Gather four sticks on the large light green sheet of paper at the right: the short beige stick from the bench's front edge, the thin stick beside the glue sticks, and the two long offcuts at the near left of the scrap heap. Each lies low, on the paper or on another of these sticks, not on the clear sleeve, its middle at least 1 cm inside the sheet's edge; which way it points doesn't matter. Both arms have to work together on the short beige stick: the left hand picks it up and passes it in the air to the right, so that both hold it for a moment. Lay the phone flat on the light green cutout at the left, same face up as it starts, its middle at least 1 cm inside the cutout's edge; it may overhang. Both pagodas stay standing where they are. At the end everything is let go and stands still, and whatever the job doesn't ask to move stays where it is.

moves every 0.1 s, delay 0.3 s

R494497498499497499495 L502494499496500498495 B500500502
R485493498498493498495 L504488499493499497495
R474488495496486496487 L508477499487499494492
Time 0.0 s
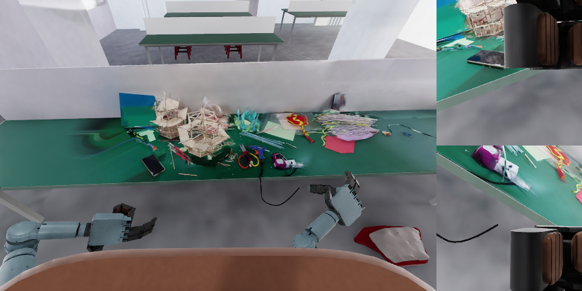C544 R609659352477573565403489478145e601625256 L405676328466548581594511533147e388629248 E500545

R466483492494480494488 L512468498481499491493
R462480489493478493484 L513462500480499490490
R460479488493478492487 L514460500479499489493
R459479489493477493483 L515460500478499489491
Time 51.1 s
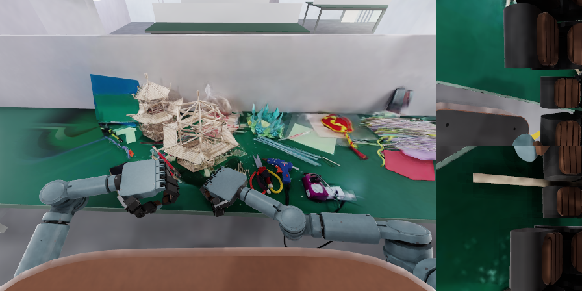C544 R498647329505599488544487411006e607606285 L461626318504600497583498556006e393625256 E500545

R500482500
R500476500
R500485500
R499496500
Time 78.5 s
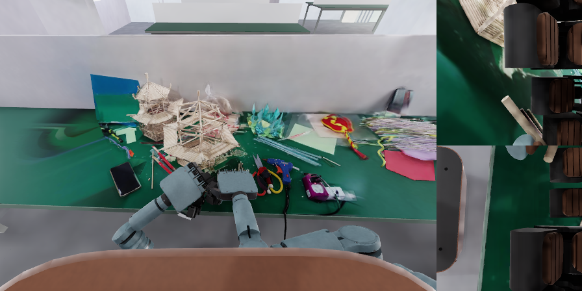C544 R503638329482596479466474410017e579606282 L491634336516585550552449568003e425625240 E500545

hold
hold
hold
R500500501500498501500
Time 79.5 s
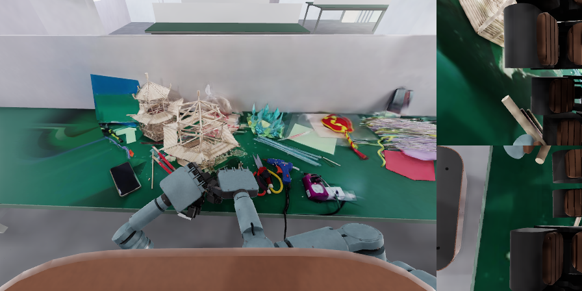C544 R503636330482596478470474408022e581606283 L491634336516585550552449568003e425625240 E500545

hold
hold
hold
hold
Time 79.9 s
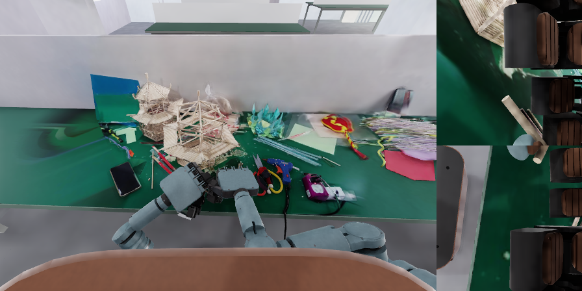C544 R503636330483596478471474408015e582606284 L491634336516585550552449568003e425625240 E500545

hold
R500500500500500500495
R500500500500500500495
R500500500500500500495
R500500500500500500495
hold
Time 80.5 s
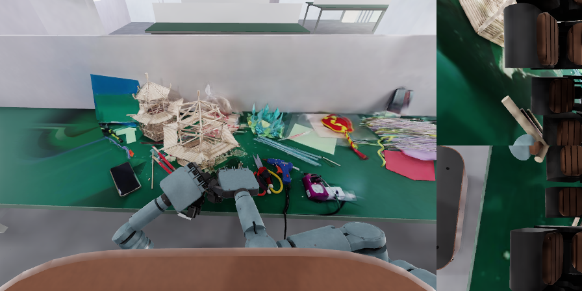C544 R504636330482596478471474408010e582606284 L491634336516585550552449568003e425625240 E500545

hold
hold
hold
hold
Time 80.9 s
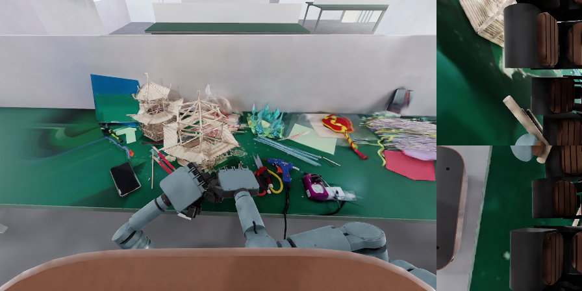C544 R503636330482596478471473408003e582606284 L491634336516585550552449568003e425625240 E500545

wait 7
L500500500500499500515
L500501500500499500515
L500501500500500500518
L500500500500500500512
L500501500500500500506
hold
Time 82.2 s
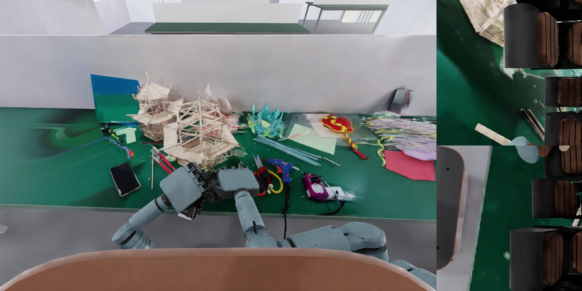C544 R503636330482596478471473408000e582606284 L491634336516585551552449569016e425625239 E500545

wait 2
L497499501
L494498502
L489498503
L484497505
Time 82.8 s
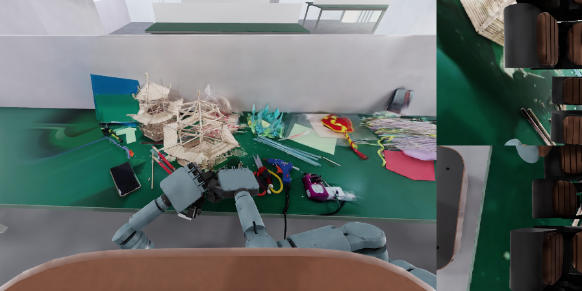C544 R503636330482596478471473408000e582606284 L491634336516585550552450569024e425625240 E500545

L481496506
L481495506
L482495505500500501505
L482495505500500500505
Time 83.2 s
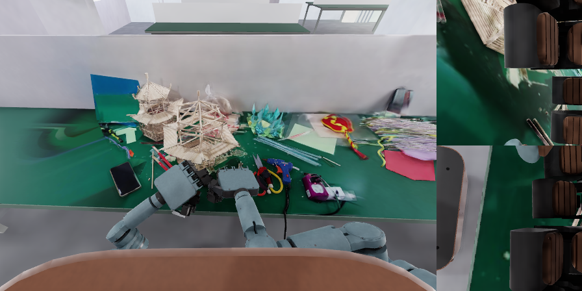C544 R503636330482596478471473408000e582606284 L487633337516585550552450569024e422625240 E500545

L486497504
L491499503
L496499502
hold
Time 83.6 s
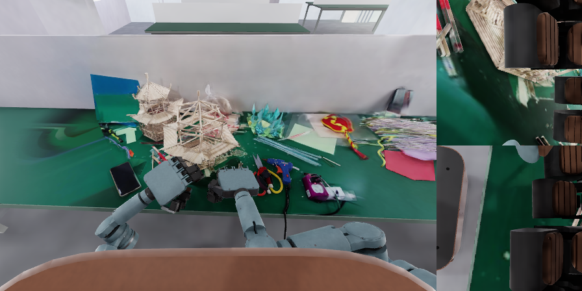C544 R503636330482596478471473408000e582606284 L478631340516585550552450569028e417627242 E500545

hold
hold
hold
L496501497498503500508
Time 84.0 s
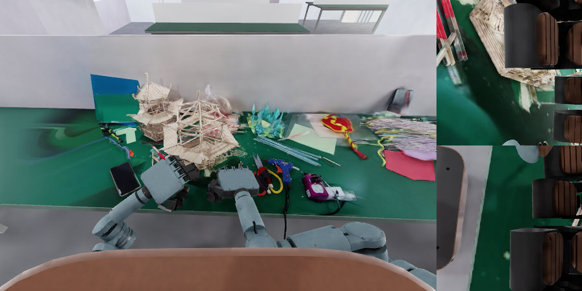C544 R503636330482596478471473408000e582606284 L477630340516585550552450569028e416627243 E500545

L491501494496505500508
L481501489492510500520
L475501484488514499518
L470501484488516500527
L469502483487517500520
L470502484487516500526
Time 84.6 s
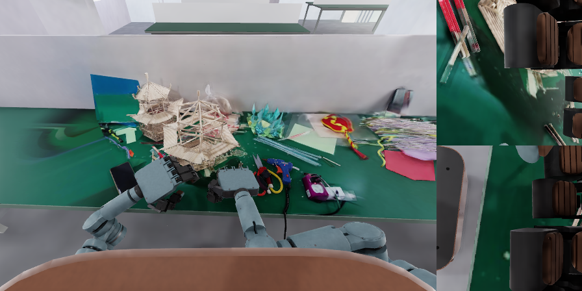C544 R503636330482596478471473408000e582606284 L471630336523590538560456567047e407627246 E500545

L472502485488515500518
L479501489492511500515
L486501494495507500508
L494501497497503500505
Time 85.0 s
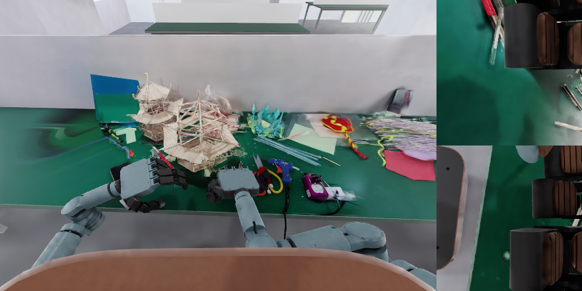C544 R503636330482596478471473408000e582606284 L459631328531594512575468558082e392625255 E500545

hold
hold
hold
hold
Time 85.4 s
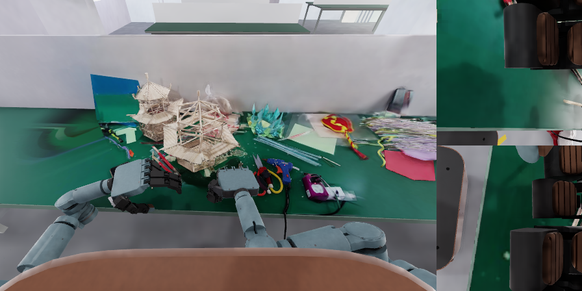C544 R503636330482596478471473408000e582606284 L454631325532595503580472553092e387622259 E500545

L500500500500500500526
L500500500500500500526
L500500500500500500512
hold
hold
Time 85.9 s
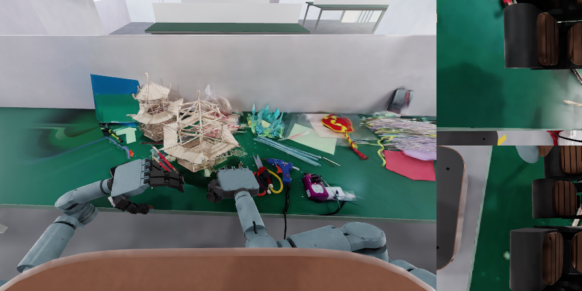C544 R503636330482596478471473408000e582606284 L454631326532595503580472553106e387622259 E500545

hold
L500501500500500500526
L500501500500500500526
L500500500500500500512
hold
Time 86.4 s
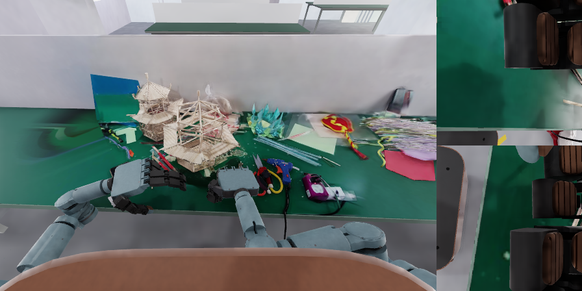C544 R503636330482596478471473408000e582606284 L454631325532595503580472553124e387622259 E500545

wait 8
R500503500
R500506500
R500507501
R500508500
R503507499
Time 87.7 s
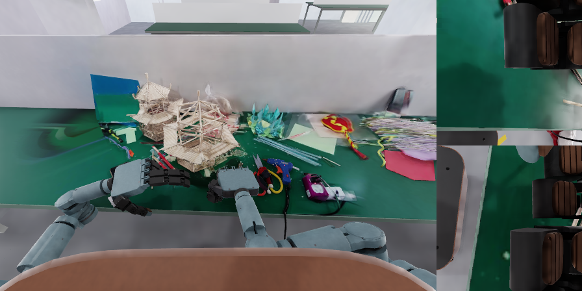C544 R503637330482596478471474408000e582606284 L454631325532595503580472553142e387622259 E500545

R506506499
R508507499
R508508498
R507509499
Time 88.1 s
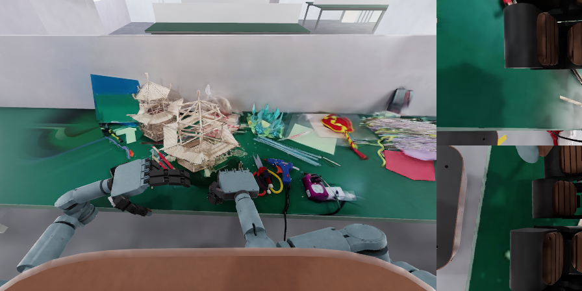C544 R504640331482596478471474408000e583607283 L454631325532595503580472553142e387622259 E500545

R507509499
R506508499
R505508500
R503504500
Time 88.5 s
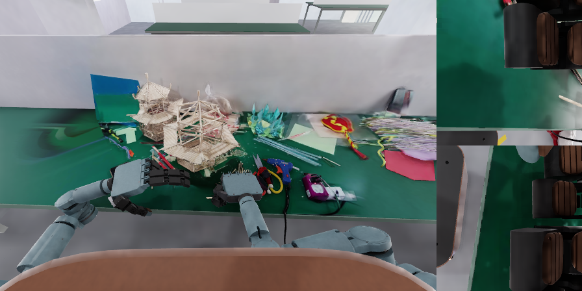C544 R507642330482596478471474408000e586608282 L454631325532595503580472553142e387622259 E500545

hold
hold
hold
R500502500 L497499498500500501496
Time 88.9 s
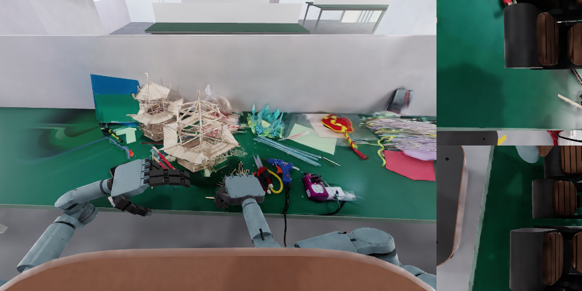C544 R509645330482596478471474408000e588609282 L454631325532595503580472553142e387622259 E500545

R500503500 L495498495499500503500
R500503500500500500509 L490496491499500506486
R500503500500500500509 L485494488498499509489
R500502500500500500516 L483494487498499511486
R500501500500500500513 L483493486499499511487
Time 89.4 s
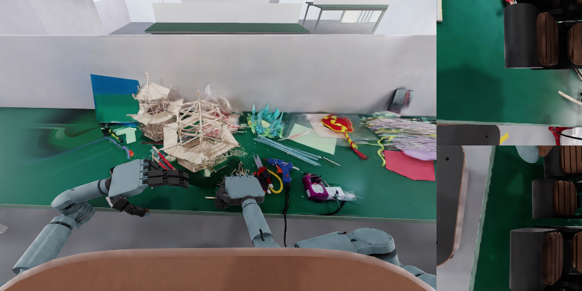C544 R509645330482596478471474408002e588609282 L453630324529596502580475554135e385622258 E500545

R500500500500500500521 L483493487499499510484
R500499500500500500517 L484494487498500510489
R500494500500500500513 L488496491499500508493
R501491499500500500510 L491497494500500505500
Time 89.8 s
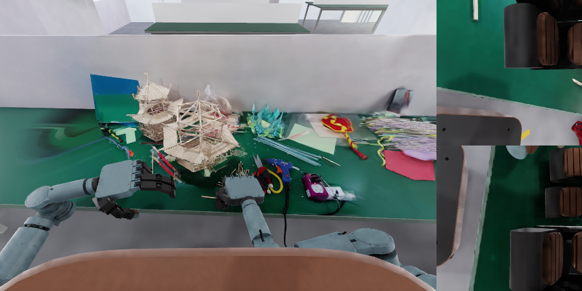C544 R509646330482596478471474408015e588609282 L447627319517599499582487555110e376621254 E500545

R502485498501497500518 L496499497
R503480497501495500514
R503483497503488501515
R501488496506481501511
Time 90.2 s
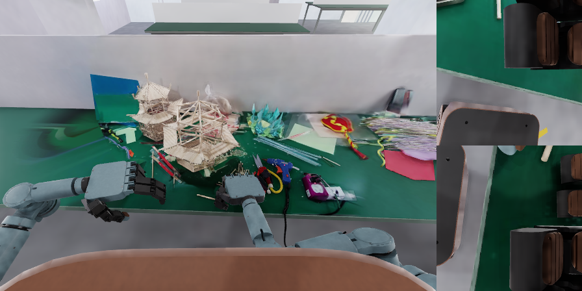C544 R509643329483596478472474407037e590609282 L441625315505600497583497556095e368617252 E500545

R504494498507477500514
R504496498507474500510
R506497498508473500514
R506497499508473500510
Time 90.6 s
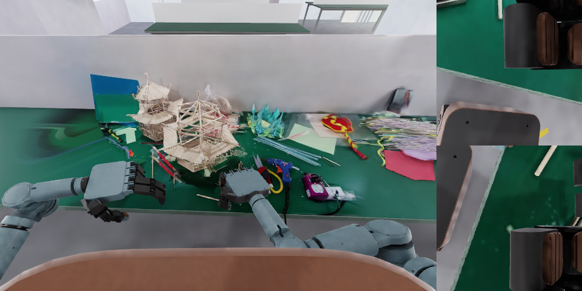C544 R509637328486597480494479402058e601605286 L441625315505600497583498556095e368617252 E500545

R506498500508474500514
R506497501509474500510e529490494
R505498501509475499512e520489498
R505499502509477499509
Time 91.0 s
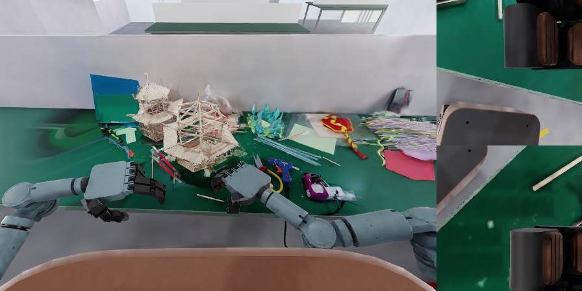C544 R509634325490599486535490407075e619597289 L441625315505600497583498556095e368617252 E500545

R505500503508482499508
R505500503507484498505e496461523
R504501504505491497500
R501500503503499499500
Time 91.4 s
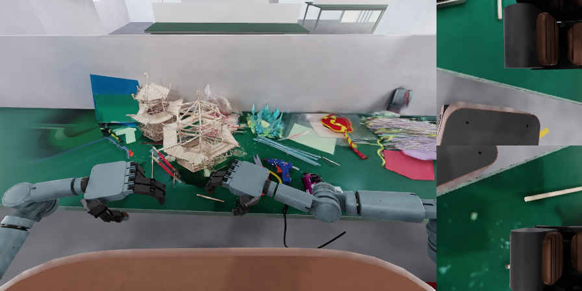C544 R509632324490599491561499421088e627591290 L441625315505600497583498556095e368617252 E500545

hold
hold
hold
hold
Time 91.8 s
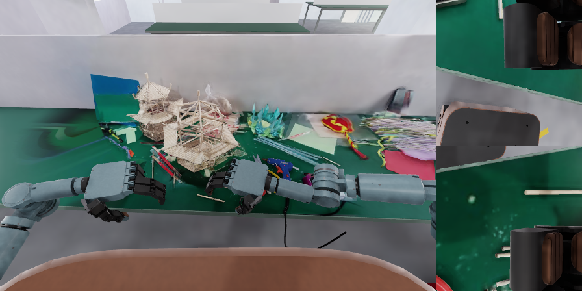C544 R510633325493600497571502430092e626581296 L441625315505600497583498556095e368617252 E500545

R498502501499499499491
R496505502499498497492
R492509504499497494472
R488513505498497492477e479494510
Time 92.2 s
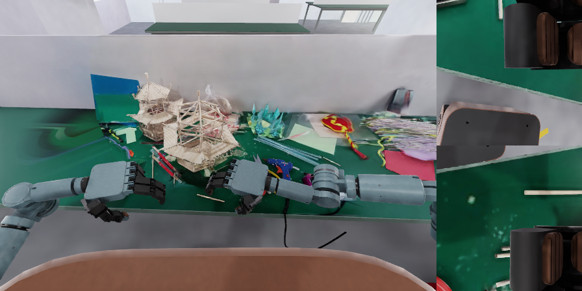C544 R510633324493600496571502430091e625581296 L441625315505600497583498556095e368617252 E500545

R487515505498497491476e478499507
R488514504498497492482
R492513503500498495491
R495512503
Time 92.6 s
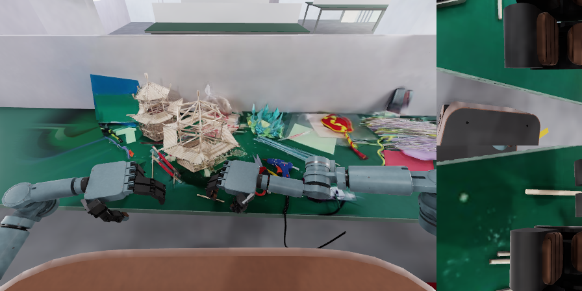C544 R507636326501600493574494433056e620578300 L441625315505600497583498556095e368617252 E500545

R498509500
R499506499
R500503500
hold
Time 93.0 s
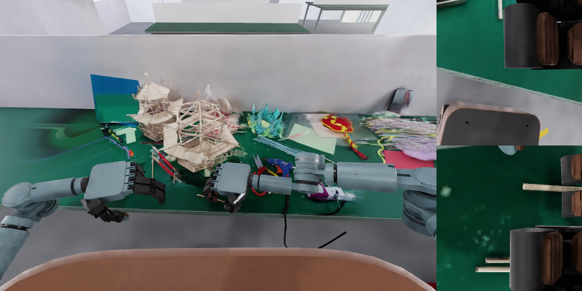C544 R504642327509599491575487435036e613579301 L441625315505600497583498556095e368617252 E500545

hold
hold
hold
R500500500499499499500
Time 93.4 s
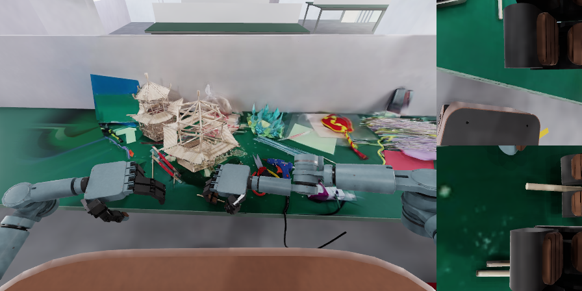C544 R504643327509599491575487435036e613580301 L441625315505600497583498556095e368617252 E500545

R500500501
R500502502
R500505500
R497505500500500500493
R494504501500500500494
R492504502499500500492
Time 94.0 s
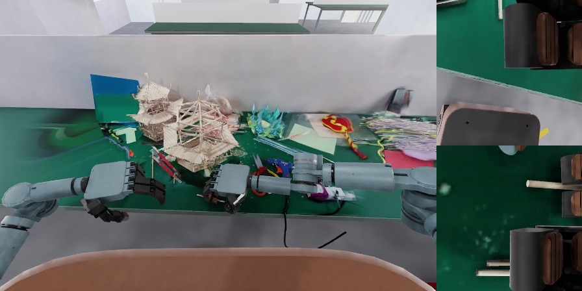C544 R504644327510599490575486435035e612579302 L441625315505600497583498556095e368617252 E500545

R492505502499499500493
R493505502499499500490e492508498
R493505502500500499494e494509497
R493505502501500499494
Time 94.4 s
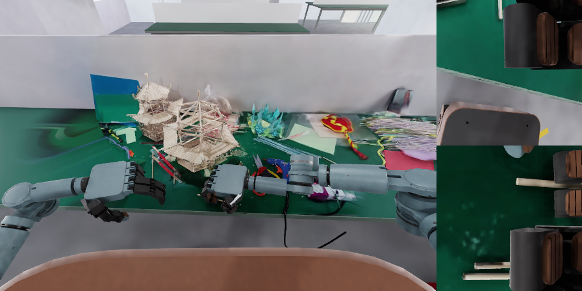C544 R502645328509599491575487435024e610580302 L441625315505600497583498556095e368617252 E500545

R494504501
R497502500
hold
R500498500
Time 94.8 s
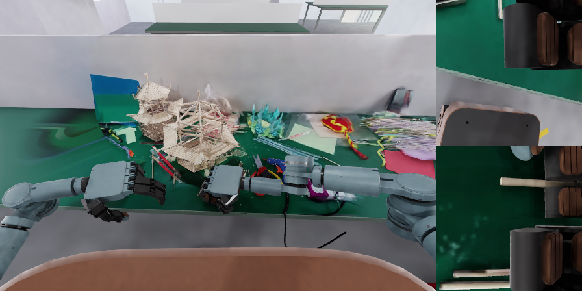C544 R498647329509599491575487435008e607583301 L441625315505600497583498556095e368617252 E500545

R500494500
R501493499
R501494499
R501486499
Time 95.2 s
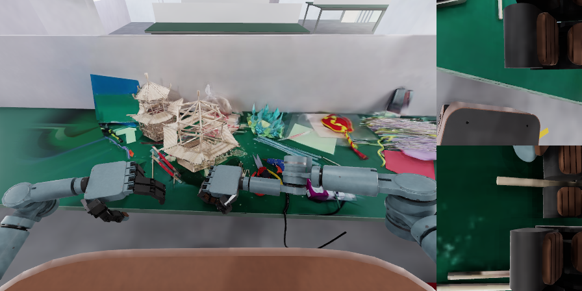C544 R498647329510599491575487435006e606583301 L441625315505600497583498556095e368617252 E500545

R501477499
R500485500
R500496500
hold
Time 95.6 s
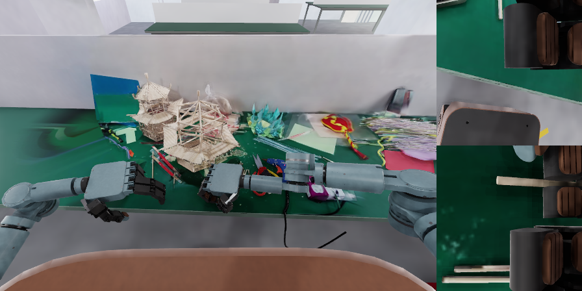C544 R498644328510599491575486435006e607581302 L441625315505600497583498556095e368617252 E500545

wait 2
R504502499499496500500
R508503499499493500500
R516504500502487500500
R522506498501482500500
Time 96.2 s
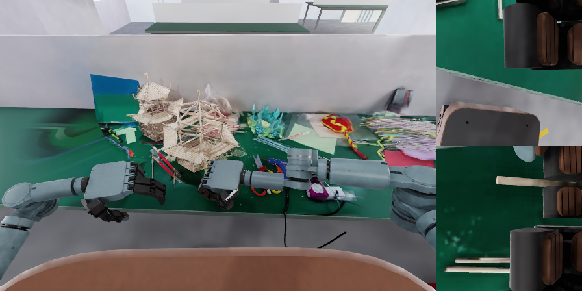C544 R498640327510599490576486436006e608578302 L441625315505600497583498556095e368617252 E500545

R524507499500482499500
R522506499500482499500
R515510500500488499500
R509513501501494499500 L500506500
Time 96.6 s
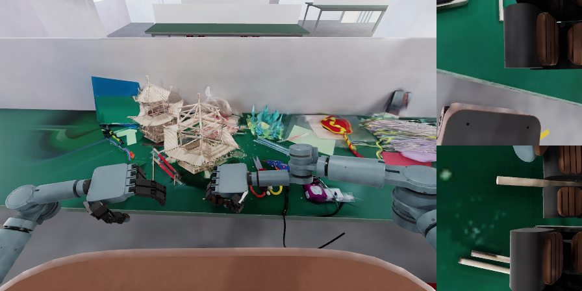C544 R504647327511599493589487456006e606580305 L439629314505600497581498558095e369620249 E500545

R503510499500497500500 L500505500
R501507500 L500503499
R506499500500500499515e500492503 L500502500
R511493501500500499515e510489504
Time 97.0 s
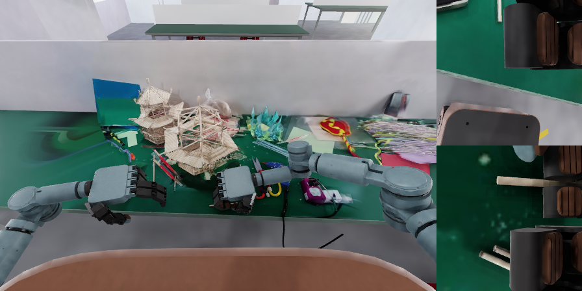C544 R513651327512599495594487468006e602579304 L443628316505600497583498556095e371617252 E500545

R516492502500500499526
R516492503500500500519
R516494502499500500526
R515495502499500500519
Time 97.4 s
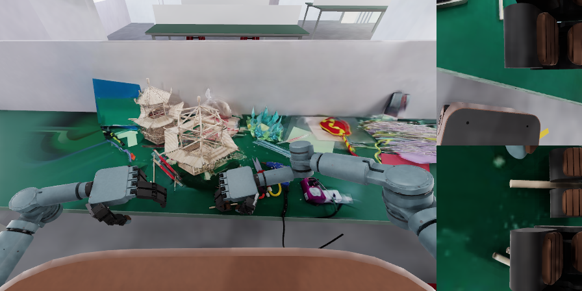C544 R516650327512599495594487468022e603578304 L443629316505600497583498556095e372617251 E500545

R515496503500500499526
R515496502500500499520
R512491501500500499517
R510489502500500499510
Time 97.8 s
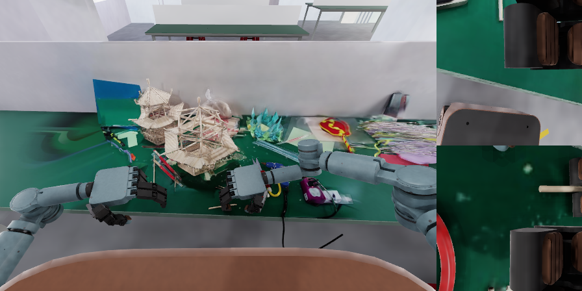C544 R522649328511599494594487468055e608577303 L443630316505600497583498556095e372617251 E500545

R509487500500500500505
R509487499 L500502499
R515481496499502500500 L500504499
R521474495499504499500 L500504500
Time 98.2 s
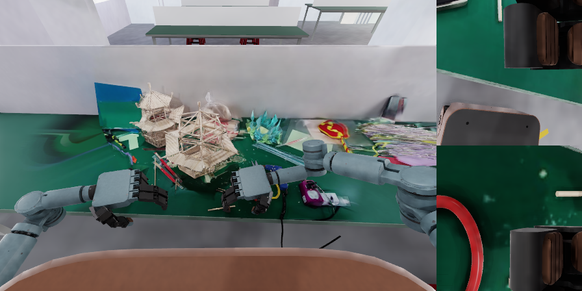C544 R523652328512599495594487468077e608579302 L439635315505600497583498556095e370619250 E500545

R526476494499512499492 L500503499
R528481492499520498492 L500504499
R529485490498526499486 L506506500
R529490489497530500491 L512511502
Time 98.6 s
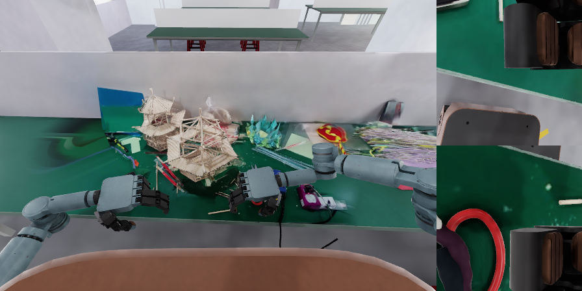C544 R529655325511599494592487463076e616582298 L438645314505600497583498556095e370624248 E500545

R530493488496532501487 L523512504
R529493487496532501490 L533513506500502500500
R523494487497529501487e519552421 L538514506
R515497489496518502490 L523511503
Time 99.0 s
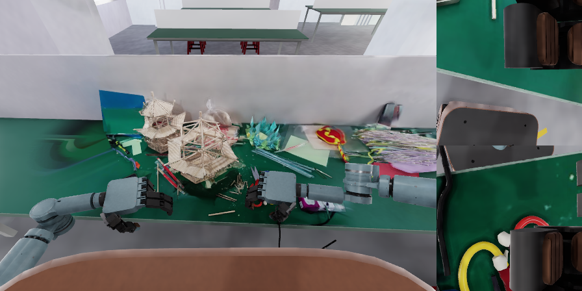C544 R542649324509599489570486430055e641581284 L444645315505600496583498556095e375622249 E500545

R518497490497521502500 L524511503500502500500
R523495491498528500492 L534514505
R523493487496531502491e426567393 L541514505501503500500
R516495490497522502494e427545420 L542514505501503500500
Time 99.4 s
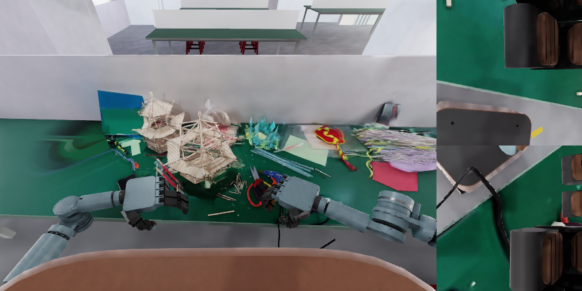C544 R552647320504599484540484410036e648599255 L456647318505600496583498555095e384623253 E500545

R509497491496517505500e439524445 L542514505500503500500
R502498495498508504500 L542514504500503501500
R497498498 L543514504500503501500
Re489503496 L542513503500504500500e537494513
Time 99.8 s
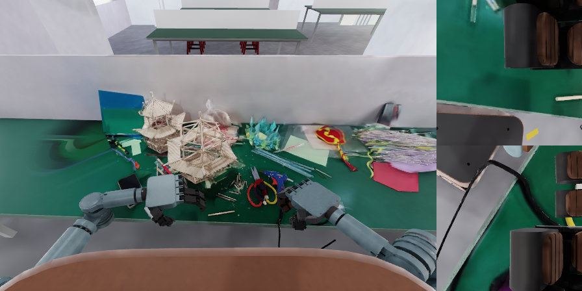C544 R561646318501598483509483402026e630619225 L469649321505600496584498554095e392624258 E500545

Re485504495 L540513501500504500500
R497498501 L530511499
R498498501 L521510497
R498498500 L512509495
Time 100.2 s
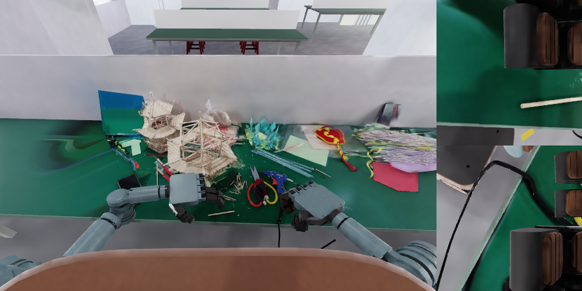C544 R562645316498598482502482402025e621621218 L487653325504600496586499551095e406621264 E500545

Re489502496 L506507493
Re491502497 L504508493
L504508494
L504508493
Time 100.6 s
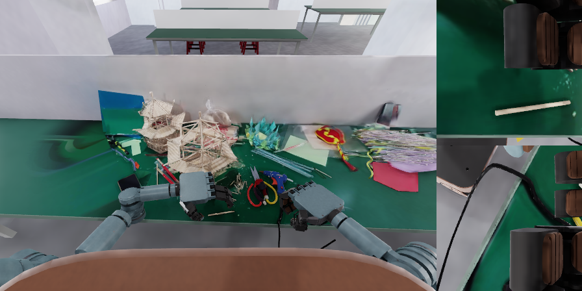C544 R562645317497598482502482402025e620622217 L493653327505600495586498551095e412620267 E500545

L504508493
L503505496
L501503498
L501501498
